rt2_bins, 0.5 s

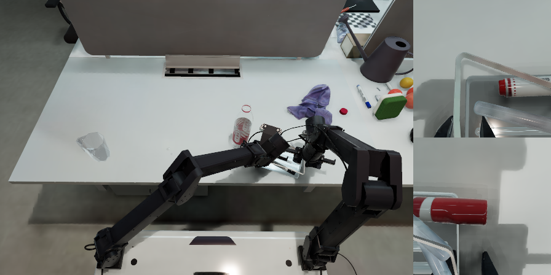R 321 -346 15, 14 -10 -99, -35 -94 4, 20. L 387 -207 14, 65 -24 -72, -36 -93 -1, 21. Camera -123 20 841, 56 0 -83, 1 -100 1

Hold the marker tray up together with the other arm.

0 120 126 175 129 128 128 147 118 137 173 130 128 128 145
